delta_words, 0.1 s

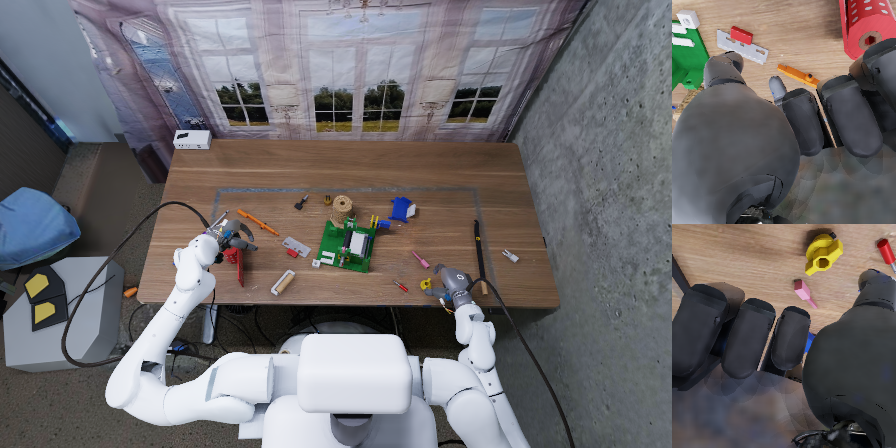R 331 1239 461, -18 97 16, -52 5 -85, 62, tips -74 -125 235, -70 -198 235, -26 -135 139, -12 -144 129, 5 -151 122. L -255 1154 558, 40 90 -18, -44 36 82, 32, tips -69 148 218, -70 190 219, -32 147 125, -13 153 117, 9 153 118. Camera 1335, 1 88 48, 100 -1 0

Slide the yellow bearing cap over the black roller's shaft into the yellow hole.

R right 11 down 20 away 9 tipnear 1 cw 3 tipleft 2 open 3i500500500 L right 0 tipaway 0 close 1i500500500
